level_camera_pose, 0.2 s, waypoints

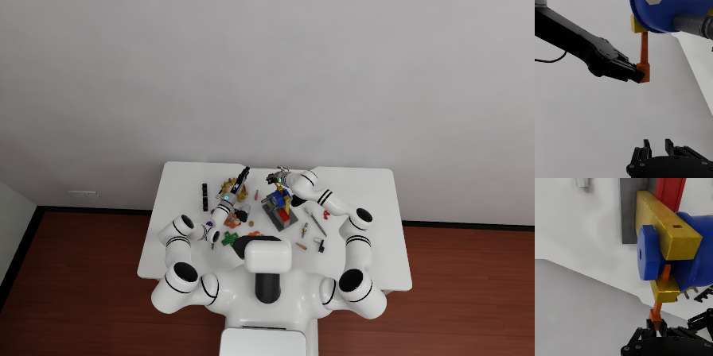R -1 1167 684, -35 77 53, -85 -2 -53, 11. L -110 1178 717, 41 8 91, -15 99 -1, 27. Camera 1373, -1 87 50, 100 2 0
R500792421465577553415498447011 L473795429541508591485599499027

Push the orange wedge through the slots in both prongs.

R501792419466578553415499447000 L473795429541507591485599499028
